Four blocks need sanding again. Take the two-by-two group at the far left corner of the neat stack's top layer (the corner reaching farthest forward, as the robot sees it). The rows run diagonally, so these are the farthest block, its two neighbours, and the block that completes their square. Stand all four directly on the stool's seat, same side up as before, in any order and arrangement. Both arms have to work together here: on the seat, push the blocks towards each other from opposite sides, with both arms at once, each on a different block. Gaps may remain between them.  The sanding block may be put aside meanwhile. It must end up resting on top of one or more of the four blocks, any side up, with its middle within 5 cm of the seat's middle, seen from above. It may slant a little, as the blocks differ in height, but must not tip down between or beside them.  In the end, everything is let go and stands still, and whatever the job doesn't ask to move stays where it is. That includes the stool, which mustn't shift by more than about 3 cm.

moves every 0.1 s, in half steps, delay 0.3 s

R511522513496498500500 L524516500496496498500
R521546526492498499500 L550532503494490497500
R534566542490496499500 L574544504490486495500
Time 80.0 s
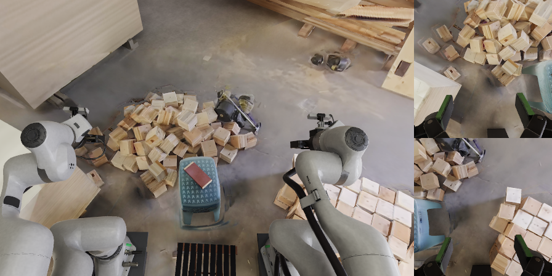C557 R606717382499588547600502500091e591672234 L386714385499586551600501500091e403673234

R543580551488496499500 L590550505488484495500
R549584555486494497500 L594552508489482493500
R551582555484494494500 L592552509489482493500
R551580555484494494500 L591552511491482493500
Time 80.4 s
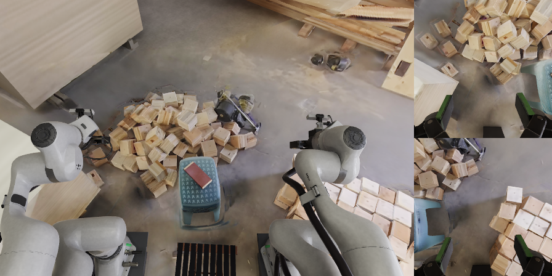C557 R608724386497589545600503500091e592667239 L393719385497588547600500505091e404672235

R551574555486494495500 L591550513491484493500
R550570557486494495500 L591550513491484491500
R548570557486492497500 L593552512491484491500
R546570559486492497500 L593552512491482491500
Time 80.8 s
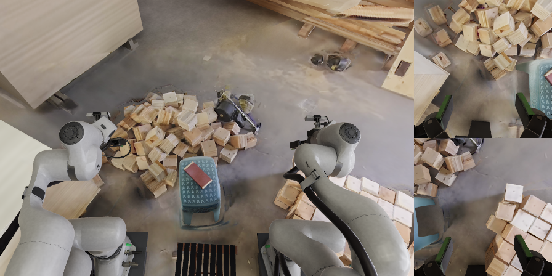C557 R614737392498592539600502501091e594657252 L405727385495591541599500514091e406669238

R546572561486492497500 L595550512491482491500
R546572563486492497500 L595548512489482491500
R544574563486492497500 L597546514489484491500
R544574565486492497500 L599544516489484491500
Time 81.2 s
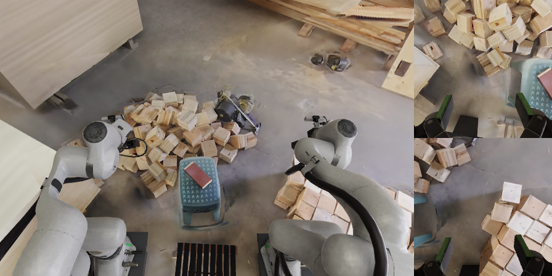C557 R620748398498594533600501503091e597650267 L417735385493593536597498523091e408665243

R542574565488494499500 L601544516489484491500
R542574565488494499500 L601546516489482489500
R542576565488494499500 L601546514487482489500
R542576565488494499500 L601546514487482489500
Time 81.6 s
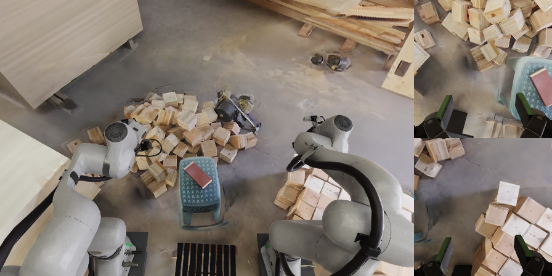C557 R626759405499597526600500506091e599646285 L429743385492595531595498531091e410660250

R541576567488494499500 L599546516487482491500
R541576567488494499500 L599546518487482491500
R543576567488494499500 L596546520487482491500
R544578565490494499500 L596548522487480489500
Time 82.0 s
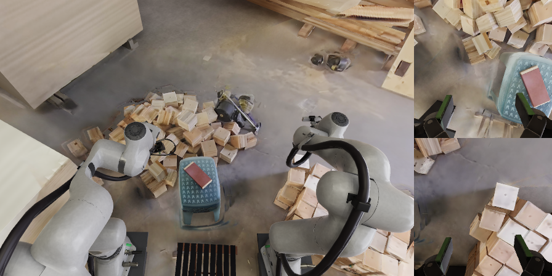C557 R632771411499598520600500508091e600646304 L442751385493597525592497539091e412655260

R544578565490494499500 L596548522487480489500
R546578563488496499500 L596548520487480489500
R546578563488496499500 L597548518487480491500
R546578561488494499500 L596548520487480491500
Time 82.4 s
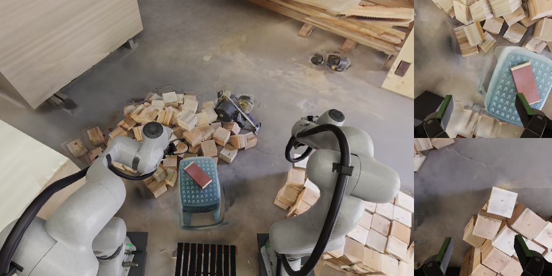C557 R637782419499599514599500510091e599650322 L455758386493598519589497546091e415650272

R544580561488494501500 L594548522489482493500
R538582558486494503500 L592548524489482493500
R534584556482494502500 L594548524489482493500
R529588551488494503500 L594550522485480490500
